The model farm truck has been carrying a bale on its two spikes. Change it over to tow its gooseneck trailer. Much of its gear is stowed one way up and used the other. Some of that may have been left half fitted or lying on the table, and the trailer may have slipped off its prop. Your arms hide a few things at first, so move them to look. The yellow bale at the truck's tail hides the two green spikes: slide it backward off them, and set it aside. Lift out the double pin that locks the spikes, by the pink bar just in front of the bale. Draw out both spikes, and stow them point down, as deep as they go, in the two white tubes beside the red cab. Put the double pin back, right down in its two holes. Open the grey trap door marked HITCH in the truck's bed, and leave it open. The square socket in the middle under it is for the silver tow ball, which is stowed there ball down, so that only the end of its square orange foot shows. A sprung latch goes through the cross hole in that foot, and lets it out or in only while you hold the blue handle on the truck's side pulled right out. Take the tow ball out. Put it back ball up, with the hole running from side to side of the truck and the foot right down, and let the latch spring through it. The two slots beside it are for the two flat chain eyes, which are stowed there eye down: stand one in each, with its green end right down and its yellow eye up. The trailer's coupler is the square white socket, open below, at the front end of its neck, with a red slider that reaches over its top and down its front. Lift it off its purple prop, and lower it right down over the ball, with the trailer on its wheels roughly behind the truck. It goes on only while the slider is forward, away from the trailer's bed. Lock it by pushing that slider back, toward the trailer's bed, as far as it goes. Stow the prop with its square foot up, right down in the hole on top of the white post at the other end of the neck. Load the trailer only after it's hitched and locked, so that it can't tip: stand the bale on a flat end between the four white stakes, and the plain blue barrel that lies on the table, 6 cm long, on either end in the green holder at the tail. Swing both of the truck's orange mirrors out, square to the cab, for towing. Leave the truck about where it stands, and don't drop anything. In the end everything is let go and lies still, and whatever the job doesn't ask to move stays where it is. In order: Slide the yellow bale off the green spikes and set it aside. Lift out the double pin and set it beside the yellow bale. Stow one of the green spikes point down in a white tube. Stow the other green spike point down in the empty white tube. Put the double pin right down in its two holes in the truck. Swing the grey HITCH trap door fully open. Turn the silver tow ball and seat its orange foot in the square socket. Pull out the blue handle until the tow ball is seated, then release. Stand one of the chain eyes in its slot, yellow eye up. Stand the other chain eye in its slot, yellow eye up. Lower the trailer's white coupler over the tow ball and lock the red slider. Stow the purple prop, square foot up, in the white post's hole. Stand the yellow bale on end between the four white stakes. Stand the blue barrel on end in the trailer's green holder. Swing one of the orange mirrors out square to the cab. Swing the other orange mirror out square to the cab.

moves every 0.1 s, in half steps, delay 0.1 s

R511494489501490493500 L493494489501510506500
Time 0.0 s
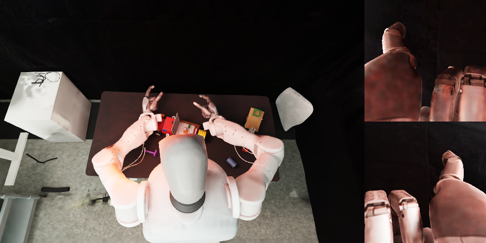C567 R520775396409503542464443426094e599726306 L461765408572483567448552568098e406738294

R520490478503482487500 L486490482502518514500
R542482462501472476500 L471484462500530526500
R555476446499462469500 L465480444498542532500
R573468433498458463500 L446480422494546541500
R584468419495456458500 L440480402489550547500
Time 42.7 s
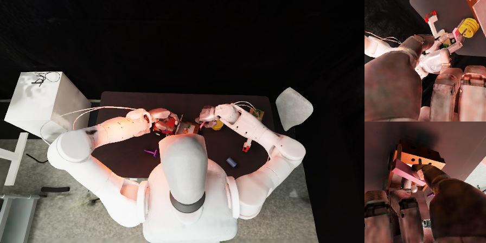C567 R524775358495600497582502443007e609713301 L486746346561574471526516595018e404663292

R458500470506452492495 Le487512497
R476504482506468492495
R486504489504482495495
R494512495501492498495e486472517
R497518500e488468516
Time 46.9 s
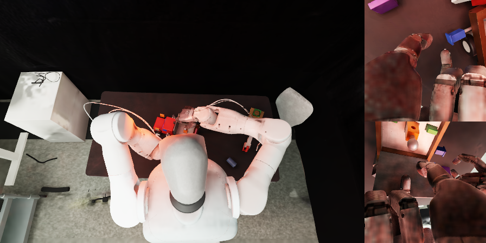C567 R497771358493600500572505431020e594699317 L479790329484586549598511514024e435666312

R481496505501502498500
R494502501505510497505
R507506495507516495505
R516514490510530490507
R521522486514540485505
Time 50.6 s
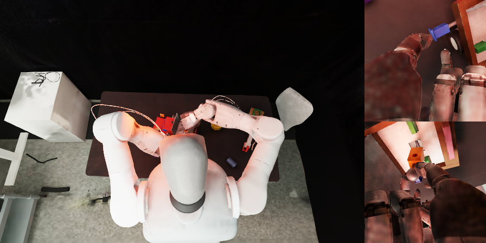C567 R502778355487598515598511515017e587700320 L487792333484585550599510514024e434672315

R501502506503468500490
R498512503503486500490
R501512498
R501504498
hold
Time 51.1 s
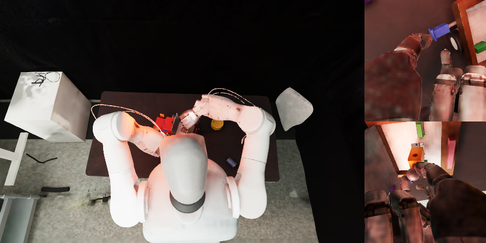C567 R503779356483598513593511535017e571685325 L487792333484585550599510514024e434673315

hold
R498502499496502505490 L497520510499500502494
R498502499495506509490 L496540522499498502494
R500502500498504506490 L495540519
L495532516
L500500500
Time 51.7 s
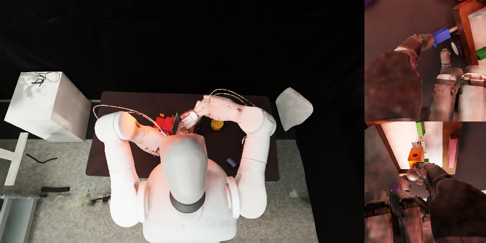C567 R502779356480597512593516533017e572686325 L486795335483586549598511515020e435675316

L500500500
L499504502
hold
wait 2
L501498511501506506509
L503496522503510512509
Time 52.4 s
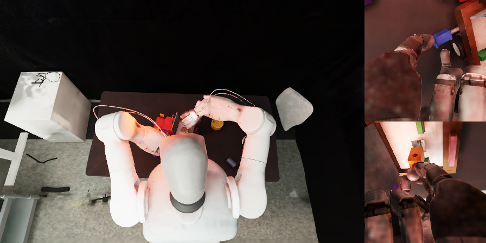C567 R502779356480597512593516533017e572686325 L486796336483585549598512514022e435675316

L502498520504508511509
L501502511502506507506
L501514506
L502524501
L500526500500500500495e495528509
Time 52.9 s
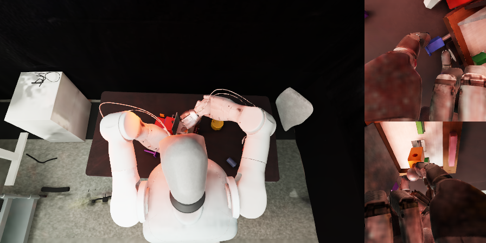C567 R502779356480597512593516533017e572686325 L486797339480583552598518509031e439675317

L500524500500500500494e493526509
L500514500500500500471
L500504500500500500473
L499500502500500500487
L497500500500498500488
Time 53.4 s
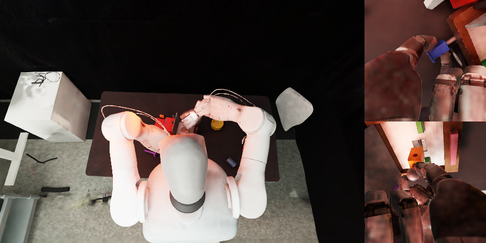C567 R502779356480597512593516533017e572686325 L487801339481583552598518508014e439679318

L497500500500498500488
L498500503502500501489
L495500493
L492500484
L492500481
L492500481
L492500481
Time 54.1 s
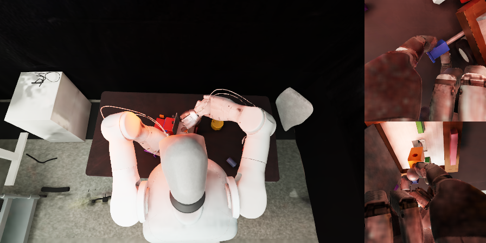C567 R502779356480597512593516533017e572686325 L486801335481583552598518508013e438679318

L491500483
L495500491
hold
hold
hold
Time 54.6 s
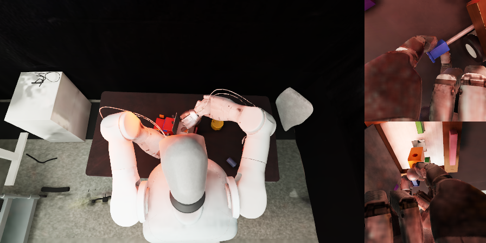C567 R502779356480597512593516533017e571686325 L485801333481583552598518508013e438679318

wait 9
R502512504500494500490
R505522507499486502490
R502526501499490502490
R499524502
R500516500
R500504500
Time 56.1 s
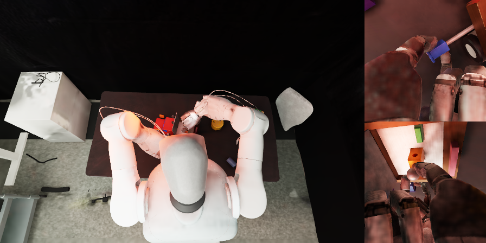C567 R503785357478597510591516538017e565687327 L485801333481583552598518508013e438679318

hold
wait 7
R500516500
R500534500
R500534500
R498528499
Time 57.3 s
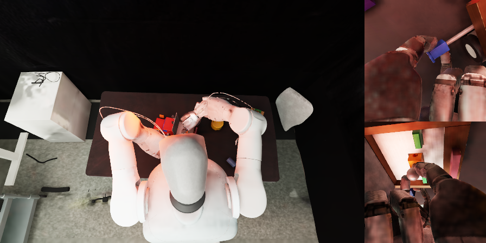C567 R503789357478597510591517538017e564691327 L485801333481583552598518508013e438679318

R498516499500500500516
R501504498500500500516
R500500500500500500512
hold
hold
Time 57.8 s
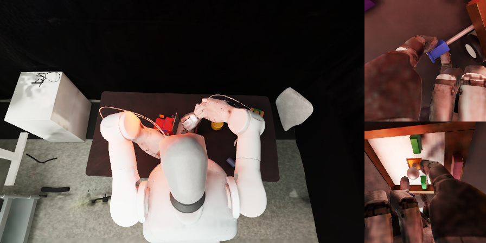C567 R503792357478597510591517538029e563693328 L485801333481583552598518508013e438679318

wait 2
R504482498
R510464497
R511450499e529466492
R512446497
R511458499 L502500514
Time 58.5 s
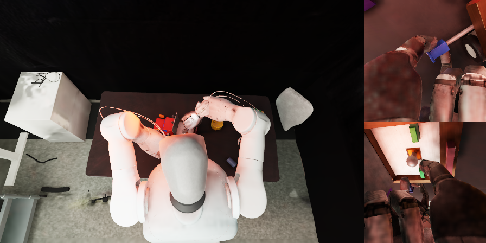C567 R505784356478597510591517538029e567688327 L485801333481583552598518508013e438679318

R508468499 L503500528
R506484499 L505500529
R502496501 L506500528
L503500515
hold
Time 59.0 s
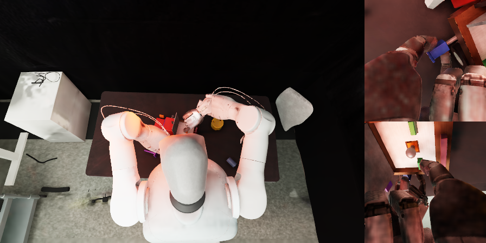C567 R506779356478597510591517538029e569682325 L486801339481583552598518508013e439679318

hold
hold
R499500502496510502500 L500500500500498500522
R498500503492520504500 L500500500500498500522
R499502504485534509500 L497500500500500500516
R498502506480544512500
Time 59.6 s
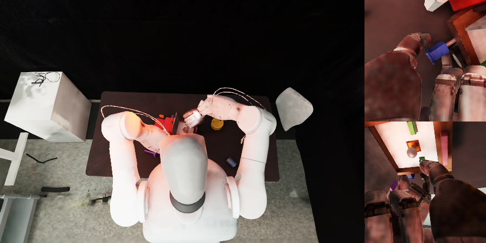C567 R506778356477597508594521527029e571683325 L486801339480583552598518509030e439679318

R498502509473556512500 L501478498
R497502510466566514500 L501458498
R498504506461566510500e552526485 L501444486495498496500
R499504502458564505500e547524486 L501438470492494494500
R495514481470540487496 L494416472481480482500
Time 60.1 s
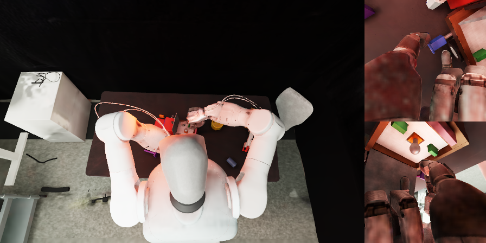C567 R504779358467594495589529465029e580687323 L486792337481585550598517510031e434672314

R492524461482514468500 L487396475469468471500
R490522457504486465500 L486386515465458457500
R492522458520464465500 L489382550462450448500
R495516471520468475500 L493394581466450443500
R496508479516474482500 L498408597470450441500
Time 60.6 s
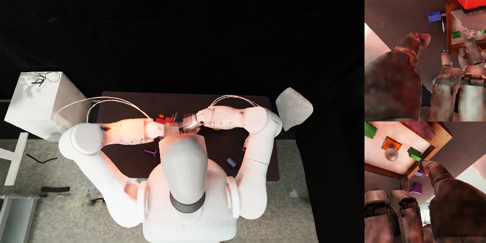C567 R503785349493600494594504467027e574681324 L482764340502599517590490544031e411663298

R497506488510482487500 L500426601472454442500
R498504493506490492500 L501438605474456442500
R500502497504496498500 L502454585480464451500
L501466570484472459500
L503478545488482473500
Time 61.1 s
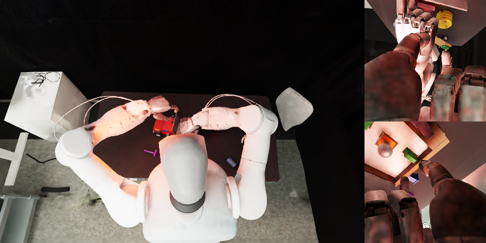C567 R502786346501600501598499478027e569678324 L482747365548588503553468578031e400676297

L502488527494490485500
L500494513498496493500
Le494512498
Le492510497
hold
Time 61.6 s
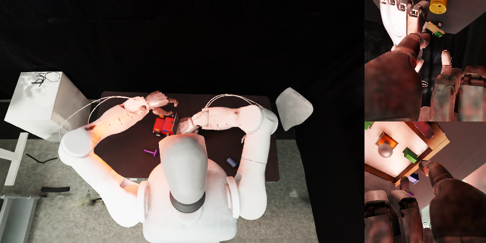C567 R502786346501600501598499478027e569678324 L483745371557582503544466583031e399681298

hold
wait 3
R503522500498498499491 L480508500493492492500
R503544500498498499491 L459516501485486483500
R501544498 L437526499479480481505
R500538500 L426532498476476482505
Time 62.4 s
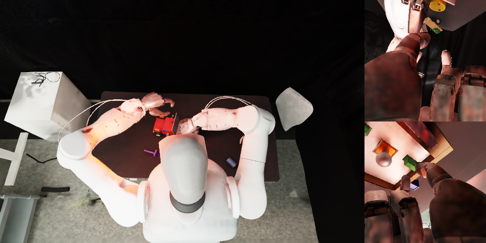C567 R502791346502600500598498479017e568682325 L476747371563578502535469588032e395684296

R498522499500500500483 L441532497478480486500
R500506497498500499483 L460528496483486492500e477530477
R500500500500500500500 L500500500500500500500
L500500500500500500500
L494504498
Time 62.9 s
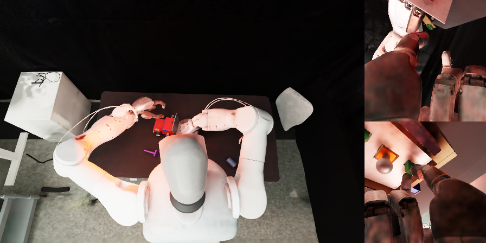C567 R503793347501600501598499479006e567684326 L467752370569573500523478595035e390690290

L494504498
hold
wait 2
R500500500500500500516 L502498497505498497500
R500500500500500500516 L505496497509496495500
R500500500500500500510 L507502498512494501500
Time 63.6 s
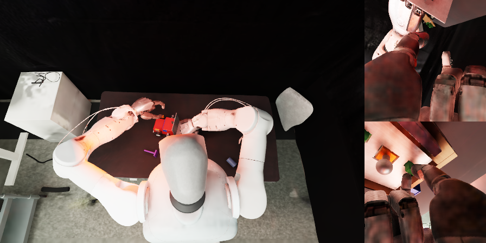C567 R503794347501600501598499479012e567684326 L466752370570571503520476595035e389691290

L510508497513494505500
R500506500493500502500 L507504498508498503500
R499512502488500503500
R499508502492500501482
R498502499497500500482 Le497508498
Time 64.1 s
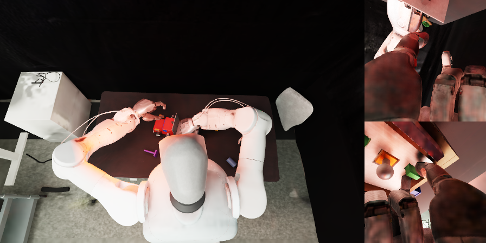C567 R503795347500600496598499479012e567686326 L468753369569572509518470594035e389691289

R498500499500500500495 Le497508498
R500500500500500500495
R500498500500500500495
R500478500
R500458500
R500448500
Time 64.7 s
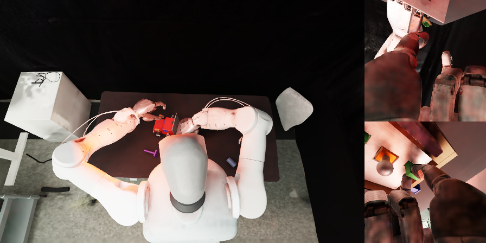C567 R502792347500600495598499479008e568685326 L468753369569572509518470594035e388692289

R500444500
R498438506502498501495
R495436509505496504495
R486418517511492509495
R480398525514488511495
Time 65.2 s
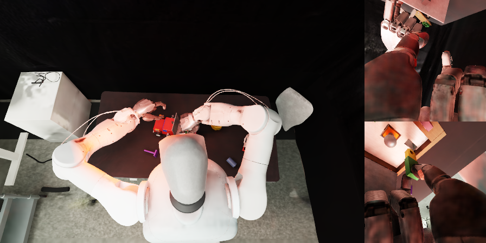C567 R502776348498600498598501481008e572674322 L468753369569572509519470594035e388692288

R470388535521486512495
R464388540527488514495
R443410547530490516495
R424432555531494519495e466480498 Le495510496
R422478548522500517495 Le495512496
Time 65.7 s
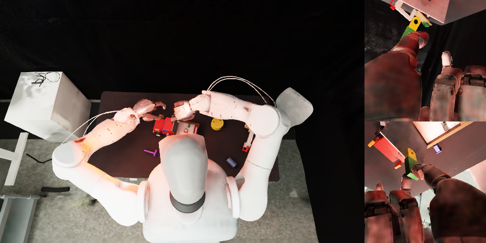C567 R490749359484597520598517493008e572664317 L468753369569572509519470594035e388692288

R428518540513504515495
R447528525506504512495
R466520514504504508495
R484510508
R496502502
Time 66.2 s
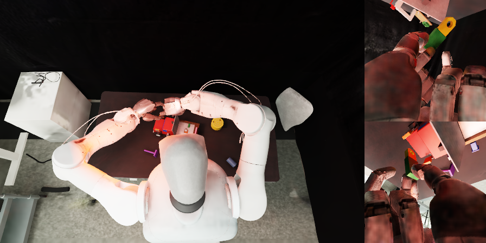C567 R476752367475592530596529493008e563668321 L468753369569572509519470594035e388693288

hold
hold
hold
L512514504502498497493
L524526508505494494493
L526526505504496495500
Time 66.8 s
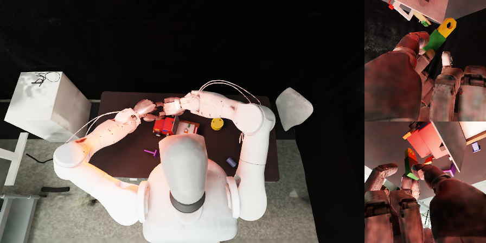C567 R476752367475592530595529493008e563668322 L469755370570571511517469594032e388694289

L522522504
L513512503500500500480
L504502501500500500480
L500500500500500500491
L500500500500500500491
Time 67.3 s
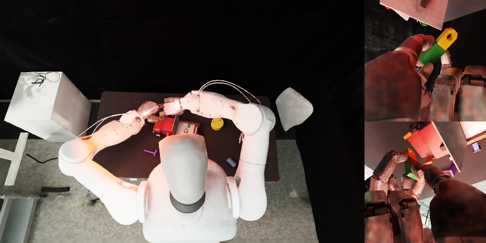C567 R476752367474592531595529492008e563668322 L473759371570570513515468593020e391696293

L502498501500500500491
R500500497498500499520
R500500497498500499520
R500500500500500500514
hold
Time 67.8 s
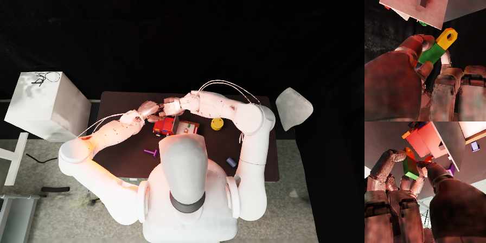C567 R476752367475592530596529493023e563668321 L473759371570570513515468593020e391696293

hold
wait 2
R505480494
R513462487
R511458489495502509500
R511462493489504517500
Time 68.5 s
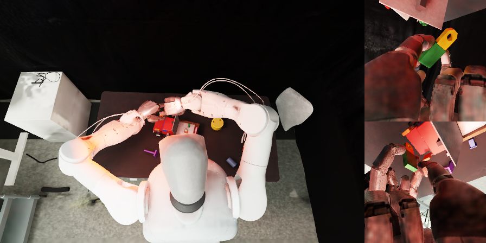C567 R477747365474592529595530492023e566666320 L473759371570570513515468593020e391696293

R509474502480512535500 L498500503493496492490
R507484511472518552500 L495498506487490485490
R512490517466524563500 L490498510480482474490
R513490523464528568500 L488496516473478466490
R513496528463532567500e560616501 L482496519463474453490
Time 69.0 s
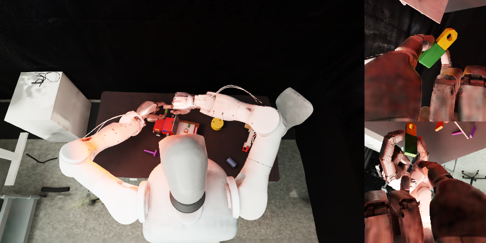C567 R479741367443581517576559472023e579676321 L472758372577562512504476597020e390699292

R513500528464534566500e551624494 L481494521458470444490
R512506527465534561500 L482494519456472440490
R504506524466532557500 L482490519455472434490e494550482
R498506516471524543500 L484490518456476433490e495552481
R495506509476518534500e507594478 L483490515456478430490
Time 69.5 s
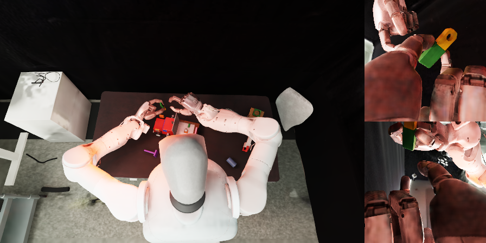C567 R482740375410538520514571431023e588705320 L468755378597514521476527593020e389710289

R497504508483512525500e504574478 L487488513460482428490
R499508504488508516500 L493486509463484428490
R499502502494504508500 L498484506464488426490
L502482501466492423490e508546486
Re507528485 L506482499471494429490e510548485
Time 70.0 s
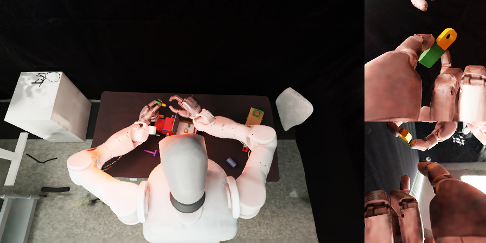C567 R482741376406525524497564423023e588719316 L466751381582459540500569572020e390720286

Re508536481 L507488495475496437490
R501504498 L508488493481498452490
L507490495487498465490
L504494498491500475490
Re504540478 L504496498497500485490e504522488
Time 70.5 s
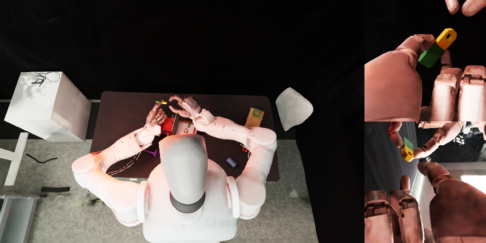C567 R481741376406525524497564423023e589722315 L468747380555435552533574559020e391728284

Re504538478 L501498498498500493490e503520490
R502504501 L502504497
hold
hold
hold
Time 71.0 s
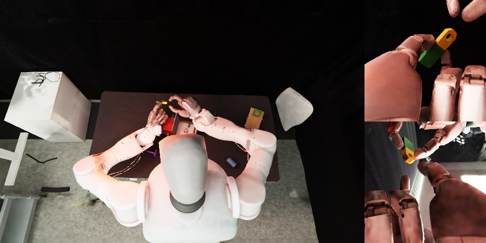C567 R481741376406525524497564423023e589725313 L468746380552433553537573557020e392730283

hold
hold
hold
hold
hold
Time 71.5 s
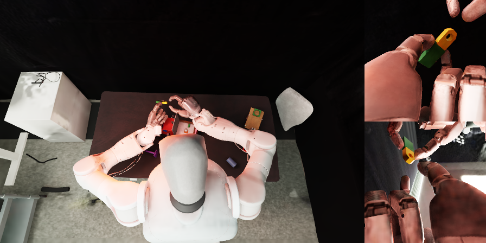C567 R481741376406525524497564423023e589727312 L468746380552433553536573557020e392730283

R484508508507500498492
R466516514512498494492
R461512508507498498500
R465506506e468536495
R482504504500500500484e483532489 Le502512491
R494502501500500500484 Le502512491
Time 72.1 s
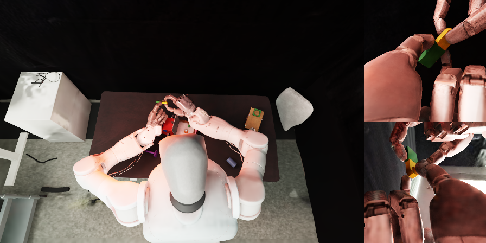C567 R474743379407526525499568426012e582731314 L468746380552433553536573557020e392730283

R499498502500500500495
hold
hold
L500500500500500500520
L500500500500500500520
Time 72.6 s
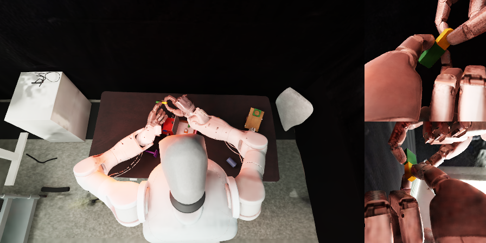C567 R474744379407526525499567426006e582732313 L468746380551433553536573557021e392731282

L500500500500500500512
hold
hold
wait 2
L489512489
L479526478
